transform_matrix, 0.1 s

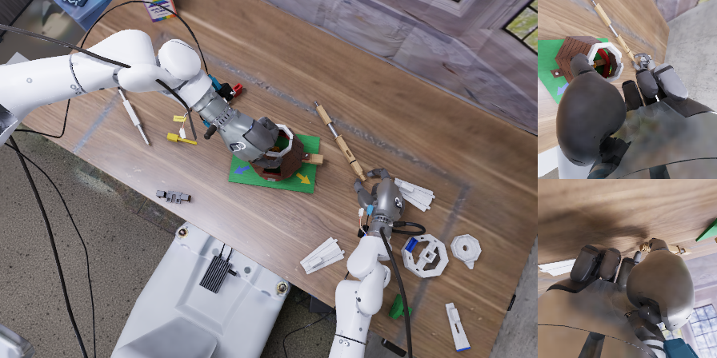R 639 -264 20, 34 52 -78, -84 55 0, 26, tips -36 -149 236, -34 -182 238, -13 -152 139, 9 -147 136, 26 -157 126. L 559 0 192, 60 -27 -75, -41 -91 0, 89, tips -47 109 241, -48 214 240, -12 143 142, 9 141 144, 23 151 131. Camera 318 -134 956, 20 11 -97, 48 -88 0
right matrix: -0.426 -0.838 0.340 0.639 -0.658 0.545 0.520 -0.264 -0.621 -0.002 -0.784 0.020; gripper: 0.026; thumb: -0.036 -0.149 0.236; index: -0.034 -0.182 0.238; middle: -0.013 -0.152 0.139; ring: 0.009 -0.147 0.136; little: 0.026 -0.157 0.126
left matrix: 0.684 -0.412 0.602 0.559 -0.307 -0.911 -0.275 0.000 0.662 0.003 -0.750 0.192; gripper: 0.089; thumb: -0.047 0.109 0.241; index: -0.048 0.214 0.240; middle: -0.012 0.143 0.142; ring: 0.009 0.141 0.144; little: 0.023 0.151 0.131

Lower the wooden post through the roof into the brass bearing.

right matrix: -0.424 -0.838 0.343 0.642 -0.658 0.546 0.519 -0.260 -0.622 -0.006 -0.783 0.015; gripper: 0.029
left matrix: 0.684 -0.412 0.602 0.559 -0.306 -0.911 -0.275 -0.001 0.662 0.004 -0.749 0.192; gripper: 0.092
